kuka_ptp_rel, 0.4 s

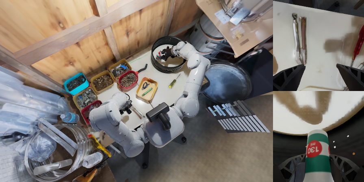R joints -155 40 94 -60 -74 14 -49, 527 -421 122, 49 46 -74, -69 72 -1, 35. L joints 119 84 -108 -131 -26 -21 -22, 235 121 134, -13 -2 -99, -18 98 0, 56. Camera 27 151 1258, 26 -16 -95, -53 -85 0

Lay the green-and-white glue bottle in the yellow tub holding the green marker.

R: PTP_REL {A1 29.48, A2 0.74, A3 -15.29, A4 -24.57, A5 4.07, A6 -13.87, A7 17.17}
R: GRIP(0.0)
L: GRIP(55.8)
